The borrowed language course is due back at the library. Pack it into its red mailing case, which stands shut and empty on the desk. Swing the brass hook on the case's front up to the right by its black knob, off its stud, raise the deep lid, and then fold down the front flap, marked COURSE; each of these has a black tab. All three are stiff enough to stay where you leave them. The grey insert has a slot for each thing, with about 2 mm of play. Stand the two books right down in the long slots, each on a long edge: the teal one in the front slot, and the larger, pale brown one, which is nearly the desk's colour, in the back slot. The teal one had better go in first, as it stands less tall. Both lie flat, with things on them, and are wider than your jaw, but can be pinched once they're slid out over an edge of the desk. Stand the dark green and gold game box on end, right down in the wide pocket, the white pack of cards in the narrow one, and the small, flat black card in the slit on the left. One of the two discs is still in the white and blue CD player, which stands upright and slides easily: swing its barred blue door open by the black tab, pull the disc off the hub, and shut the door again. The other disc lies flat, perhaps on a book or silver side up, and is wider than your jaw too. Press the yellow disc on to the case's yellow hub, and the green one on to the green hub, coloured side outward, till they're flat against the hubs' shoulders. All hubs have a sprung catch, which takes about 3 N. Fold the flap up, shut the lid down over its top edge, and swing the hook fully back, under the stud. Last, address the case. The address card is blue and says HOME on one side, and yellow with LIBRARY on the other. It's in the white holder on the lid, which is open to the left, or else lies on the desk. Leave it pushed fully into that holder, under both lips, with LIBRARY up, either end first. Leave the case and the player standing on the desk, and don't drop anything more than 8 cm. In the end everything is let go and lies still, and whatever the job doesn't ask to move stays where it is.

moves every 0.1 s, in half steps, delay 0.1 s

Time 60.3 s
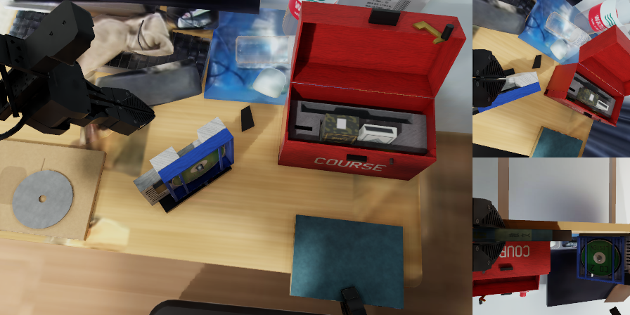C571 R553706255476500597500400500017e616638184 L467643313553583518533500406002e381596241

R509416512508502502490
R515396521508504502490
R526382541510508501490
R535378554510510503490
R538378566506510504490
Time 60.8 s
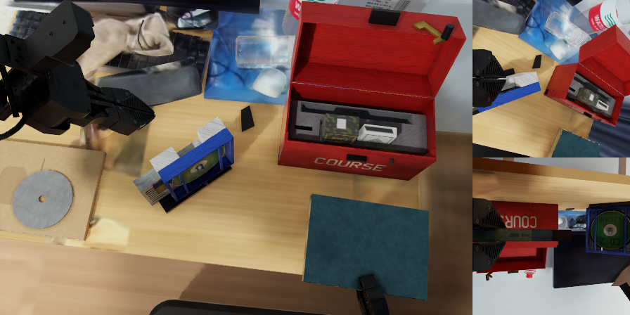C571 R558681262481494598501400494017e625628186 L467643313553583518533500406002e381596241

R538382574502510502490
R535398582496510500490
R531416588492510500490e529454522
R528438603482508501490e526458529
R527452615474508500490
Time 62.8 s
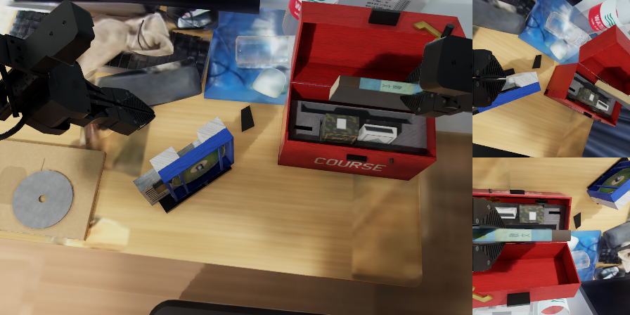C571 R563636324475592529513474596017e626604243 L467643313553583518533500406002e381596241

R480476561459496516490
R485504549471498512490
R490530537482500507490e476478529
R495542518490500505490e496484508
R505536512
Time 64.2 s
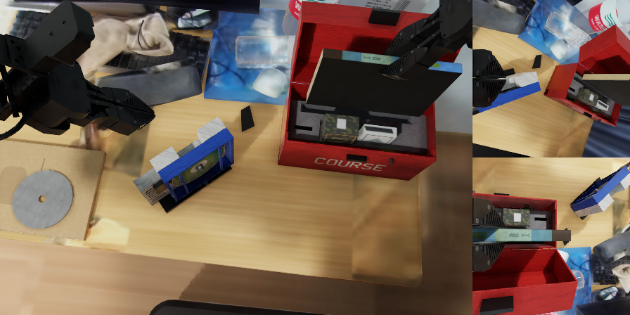C571 R559643335466594506512498599017e617599256 L467643313553583518533500406002e381596241

R496520500
R496516500
R498516500e504486500
R500518500e506484498
R508518500
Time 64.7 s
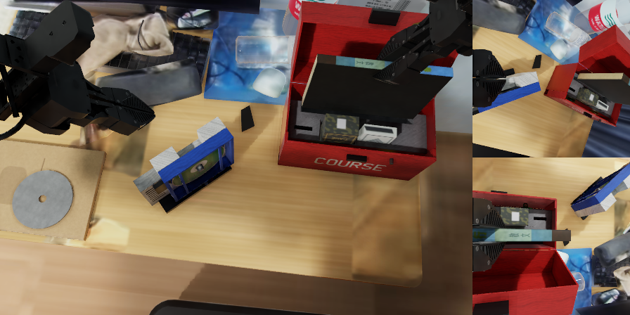C571 R558647335466594505511499599017e617599256 L467643313553583518533500406002e381596241

R504518502
R502522498
R500516498
R500516498
R500518500
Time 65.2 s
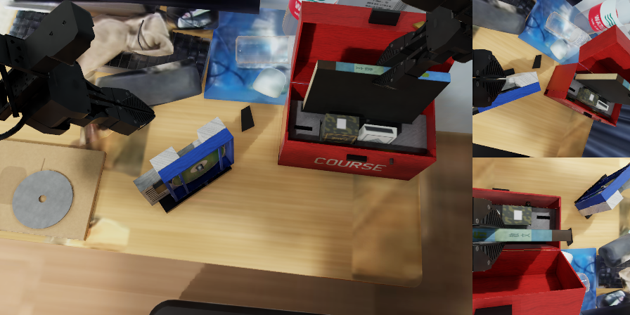C571 R559651335467594505511498599017e617600255 L467643313553583518533500406002e381596241

R500518500
R500510500
Re502492502
Re502490502
hold
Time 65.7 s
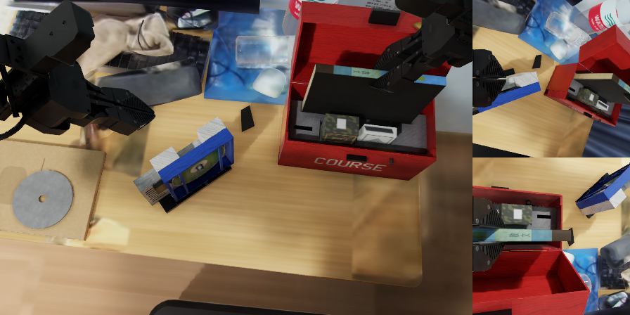C571 R559654335466594505511499599017e618601255 L467643313553583518533500406002e381596241

hold
R502520498
R504540496
R502556496498500498490
R502560496
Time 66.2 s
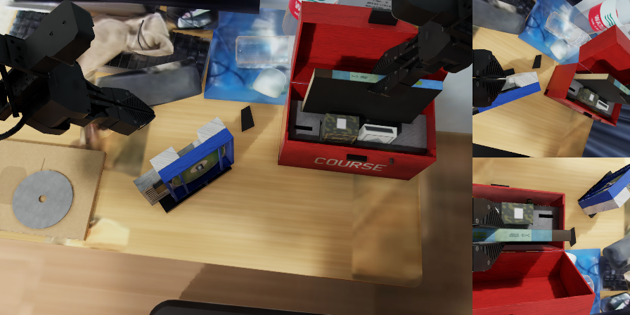C571 R559660335467594505511499599017e618602254 L467643313553583518533500406002e381596241

R500562498
R502562498
R500550498
R500540498
R500528498
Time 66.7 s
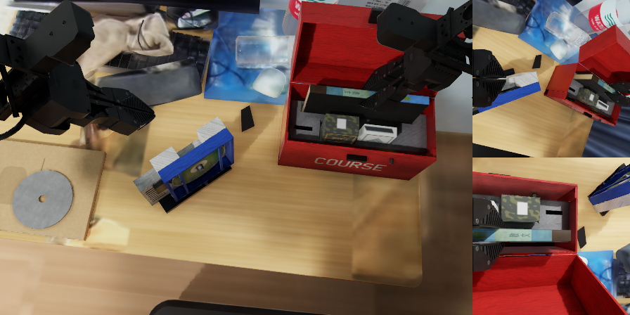C571 R559673335467594505511499599017e617607254 L467643313553583518533500406002e381596241

R500522500
R498512500
R498506498
hold
hold
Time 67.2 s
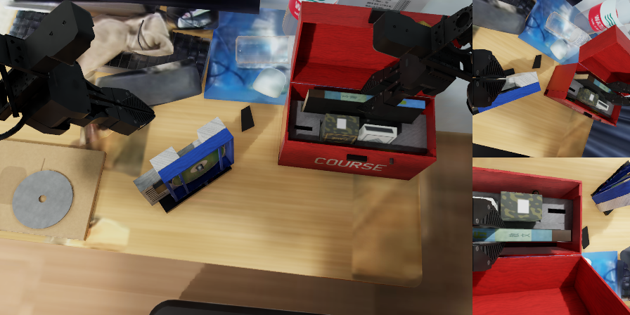C571 R559675335467594504511499599017e616608253 L467643313553583518533500406002e381596241

R500502500502500500514
R500502500502500500505
hold
R500504498
R500504498
R500502498
R502478498
R502454498
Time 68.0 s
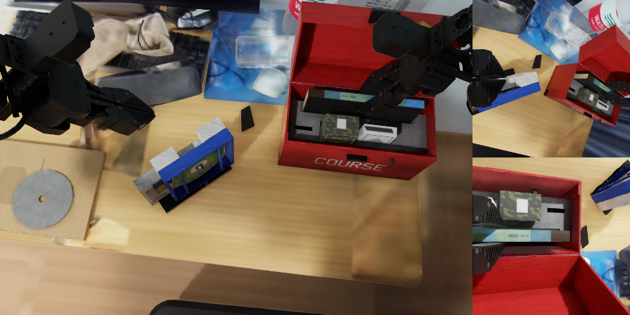C571 R559674335467594505511499599022e617608253 L467643313553583518533500406002e381596241

R504436502502504504500
R504434500504508506500
R514456491509524517493
R517476485514536527493
R527494474512548527490
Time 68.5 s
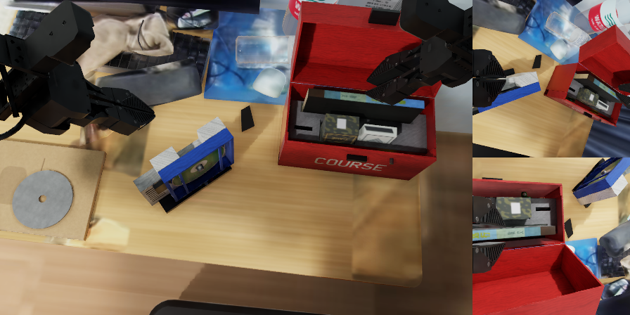C571 R561661335457589518528494596017e622608246 L467643313553583518533500406002e381596241

R522496469514552527493
R516500467511552523493e511572419
R516506467505554518495e484588437
R502512468501550516500
R500516474501548512500
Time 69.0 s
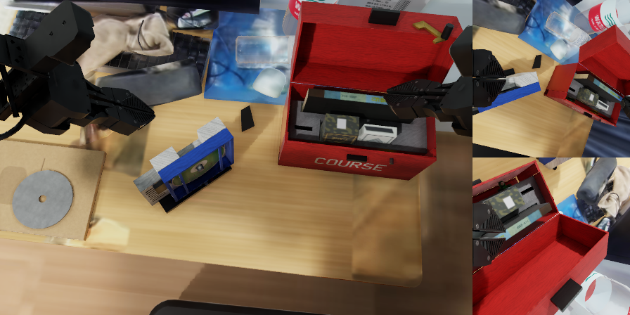C571 R566660329460578549572494570005e624624230 L467643313553583518533500406002e381596241

R495514478501538510500
R491510483498528508500
R497508488496526504500
R505508490496526504500
R504506492496524504500
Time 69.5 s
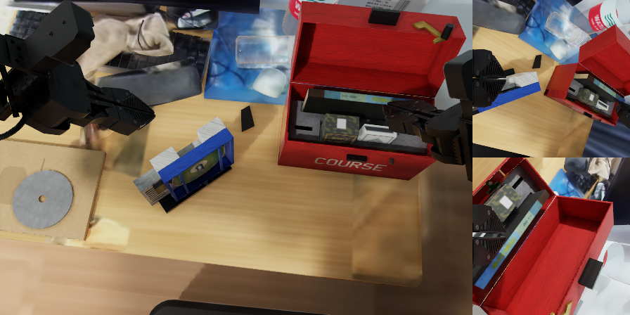C571 R566662326472576559589497546005e614637227 L467643313553583518533500406002e381596241

R499510490494522502500e482514501
R497510488494526502500e484512501
R495510486494530502500
R493514480490534503500
R493514478486538501500e514490499
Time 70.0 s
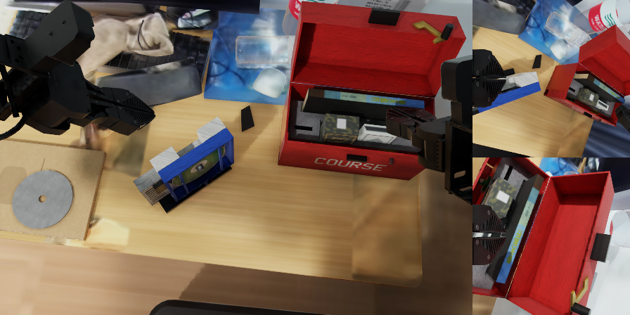C571 R567663323488578561598500519005e611639228 L467643313553583518533500406002e381596241

R491512479486538501500e516484507
R495508478488534497500
R491504483490526499500
R487502489492520500500e554436525
R500500494496510496500e543448517
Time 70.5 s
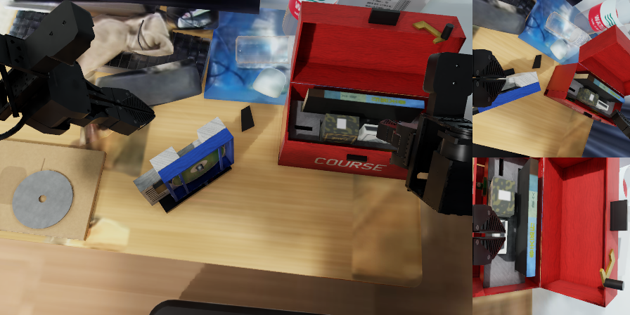C571 R566664319506584553599501487005e614636230 L467643313553583518533500406002e381596241

hold
hold
hold
hold
R500524496498498500500
R500546492
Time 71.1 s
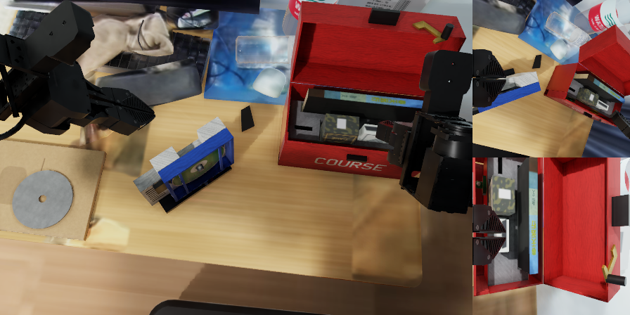C571 R566665319507584553599500488005e619631230 L467643313553583518533500406002e381596241

R499560490e513496483
R496560494498498500500e513494485
R496540466
R494524434
R489524416
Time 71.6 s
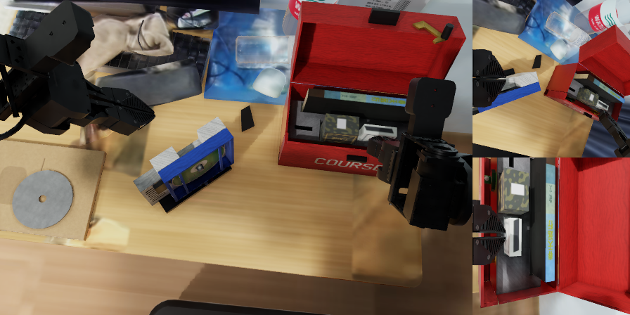C571 R565676312506585553599500489005e622631224 L467643313553583518533500406002e381596241

R489528415496498500500
R491540416e523490447
R493546422e521490447
R494560426
R492568432
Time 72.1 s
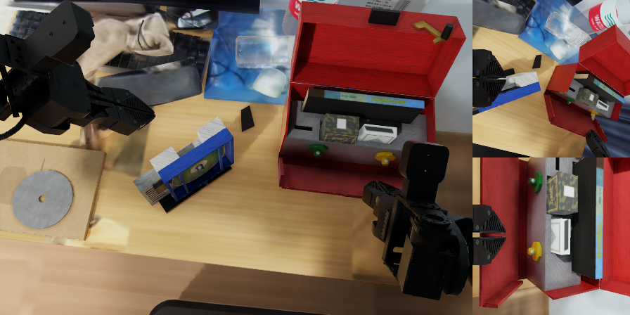C571 R563685294506585553599500489005e626630211 L467643313553583518533500406002e381596241

R495574444
R495578454496502500500
R498564470
R495552482500500500500
R498526494
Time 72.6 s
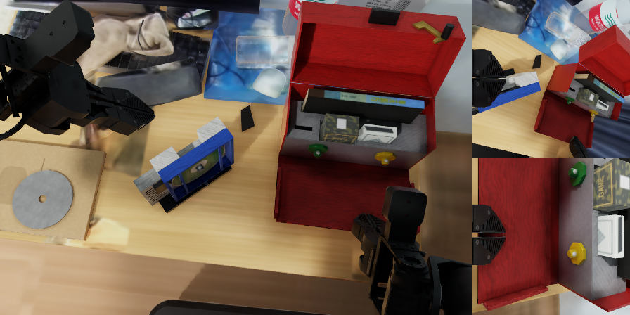C571 R563700286507584554599500488005e625632203 L467643313553583518533500406002e381596241

R498512492
hold
hold
R498480498
R498460500
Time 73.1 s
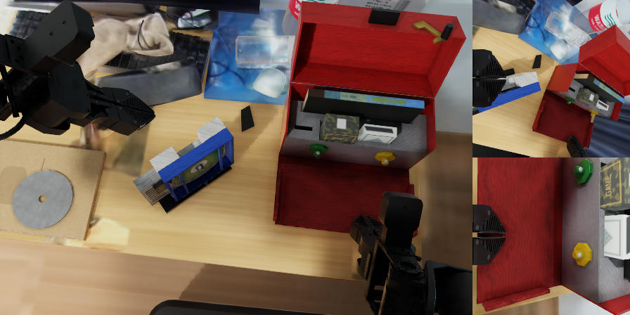C571 R562701284507585552599500488005e626631202 L467643313553583518533500406002e381596241

R491450513508486498500
R483452519514474495500
R470460528522460493505
R460468536527448490505
R456474535529444488509
